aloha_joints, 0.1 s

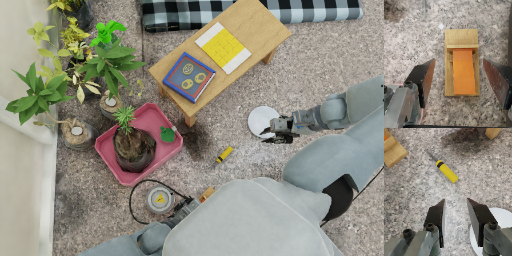R joints -33 -8 -74 108 37 19 -7, 160 -355 181, 33 47 -82, 82 -57 -1, 26. L joints 12 -52 94 -117 -47 29 -20, 133 -41 133, 3 -52 -85, -100 -6 0, 53. Camera 96 18 1436, 19 -16 -97, -65 -76 0
[0.202, -0.903, 1.637, -2.036, -0.818, 0.503, -0.341, 0.53, -0.574, -0.146, -1.295, 1.881, 0.644, 0.324, -0.127, 0.26]

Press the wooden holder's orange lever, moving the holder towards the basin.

[0.212, -0.896, 1.682, -2.008, -0.811, 0.467, -0.358, 0.53, -0.574, -0.146, -1.295, 1.881, 0.644, 0.324, -0.127, 0.25]
